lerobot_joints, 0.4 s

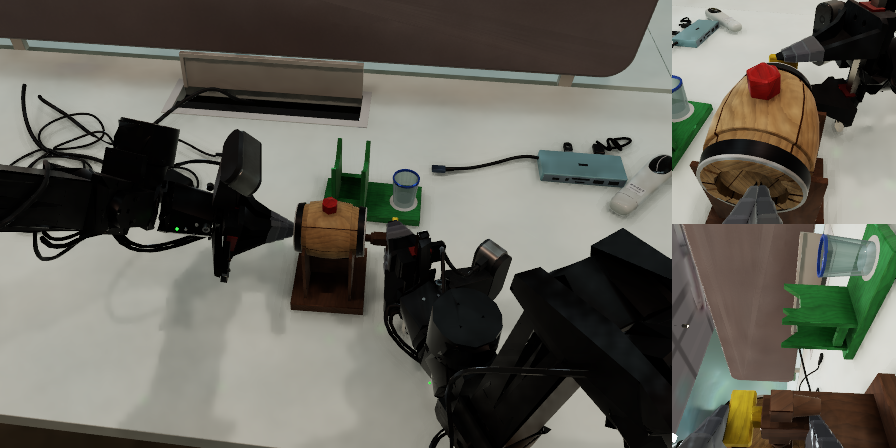R joints 33 121 39 85 10 89, 428 -70 96, 93 37 1, 1 1 -100, 38. L joints -14 116 72 3 59 37, 426 54 101, 17 -93 -33, -98 -19 2, 0. Camera -37 -53 611, 68 7 -73, 11 -99 0
{"right_j1.pos": 33.1, "right_j2.pos": 121.1, "right_j3.pos": 38.7, "right_j4.pos": 84.9, "right_j5.pos": 10.3, "right_j6.pos": 89.4, "right_grip.pos": 44, "left_j1.pos": -13.7, "left_j2.pos": 116.1, "left_j3.pos": 71.9, "left_j4.pos": 3.3, "left_j5.pos": 59.5, "left_j6.pos": 36.7, "left_grip.pos": 0}

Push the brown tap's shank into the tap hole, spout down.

{"right_j1.pos": 34.6, "right_j2.pos": 121.4, "right_j3.pos": 40.3, "right_j4.pos": 83.5, "right_j5.pos": 11.7, "right_j6.pos": 89.4, "right_grip.pos": 31, "left_j1.pos": -14.0, "left_j2.pos": 116.1, "left_j3.pos": 72.1, "left_j4.pos": 3.8, "left_j5.pos": 58.4, "left_j6.pos": 36.5, "left_grip.pos": 0}
